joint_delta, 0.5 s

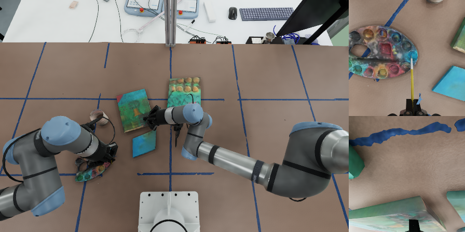R joints 26 -35 45 -6 107 187, 465 123 34, 14 74 -66, -98 18 0, 0. L joints -26 -99 -119 -100 -118 -113, 259 251 110, -16 -12 -98, 63 -78 0, 5. Camera 194 -4 829, 34 -2 -94, -1 -100 2

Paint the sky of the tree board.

R499501498496501499501 L503500493507503497495
